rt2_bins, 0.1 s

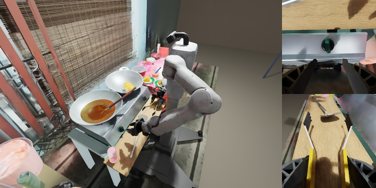R 140 39 238, 16 81 -57, 98 -19 0, 62. L 201 420 329, 82 -4 -58, 6 100 1, 56. Camera -119 907 1103, 33 -71 -62, -91 -42 0

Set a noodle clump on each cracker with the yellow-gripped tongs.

0 128 128 126 128 128 128 75 128 128 128 128 128 128 83
